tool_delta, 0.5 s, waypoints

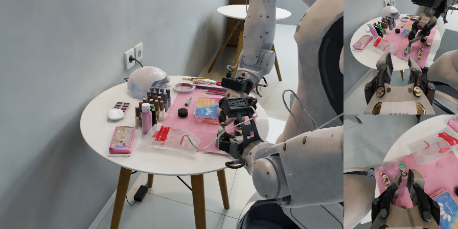R 168 482 763, -49 62 -62, -78 0 62, 13. L 152 430 621, -24 26 93, 97 0 25, 42. Camera 554, 0 51 86, 100 -1 0

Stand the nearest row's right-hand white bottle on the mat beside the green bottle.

R498501502500500500515 L500499501500500500501
